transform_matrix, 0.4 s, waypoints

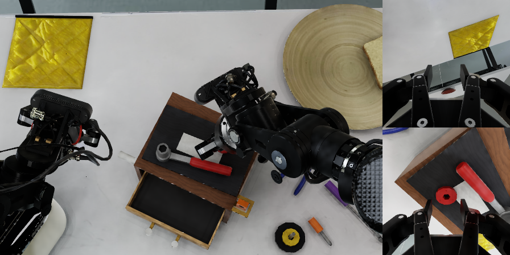R 433 -65 165, 22 12 -97, -48 88 0, 47. L 482 214 200, 65 -1 -76, 28 94 22, 45. Camera 101 5 1175, 33 -1 -94, -3 -100 0
right matrix: -0.849 -0.479 0.225 0.433 -0.462 0.878 0.124 -0.065 -0.257 0.001 -0.967 0.165; gripper: 0.047
left matrix: -0.711 0.275 0.647 0.482 0.353 0.936 -0.011 0.214 -0.609 0.221 -0.762 0.200; gripper: 0.045

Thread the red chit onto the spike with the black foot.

right matrix: -0.849 -0.479 0.224 0.434 -0.463 0.878 0.124 -0.064 -0.256 0.002 -0.967 0.153; gripper: 0.048
left gripper: 0.046
